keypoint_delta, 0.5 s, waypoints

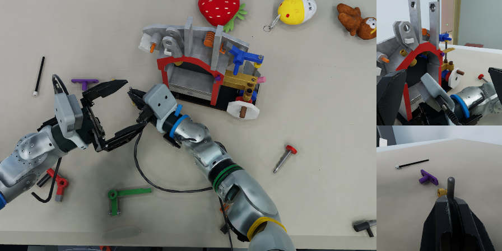R -119 615 311, -78 9 62, 62 0 78, 5. L -97 483 226, 89 -10 45, 45 -1 -89, 81. Camera 663, 0 93 36, 100 0 0

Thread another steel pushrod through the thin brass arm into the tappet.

R506474493504499505498499497 L500500500502500497497500505
